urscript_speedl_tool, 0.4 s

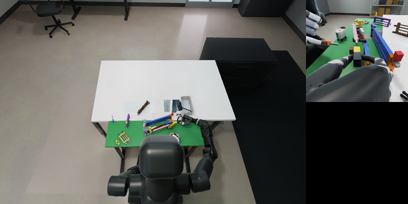R 215 1159 578, -91 29 -28, -29 4 96, 14, tips 3 95 165, 2 130 184, -10 96 122, -27 101 119, -48 106 117. L 173 1172 474, 0 42 91, 79 -55 26, 13, tips -4 107 162, -3 142 170, 7 110 114, 24 113 115, 42 111 114. Camera 1249, 1 83 56, 100 -1 0

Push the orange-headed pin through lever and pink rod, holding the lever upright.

speedl(in_tool([0.020, -0.011, 0.015, -0.01, -0.23, -0.03]), a=5) # right
rq_move(255) # right
set_thumb([0.000, 0.000, 0.000]) # right
set_index([0.000, 0.000, 0.000]) # right
set_middle([0.000, 0.000, 0.000]) # right
set_ring([0.000, 0.000, 0.000]) # right
set_little([0.000, 0.000, 0.000]) # right
speedl(in_tool([0.000, 0.000, 0.000, 0.00, 0.00, 0.00]), a=5) # left
rq_move(255) # left
set_thumb([0.000, 0.000, 0.000]) # left
set_index([0.000, 0.000, 0.000]) # left
set_middle([0.000, 0.000, 0.000]) # left
set_ring([0.000, 0.000, 0.000]) # left
set_little([0.000, 0.000, 0.000]) # left
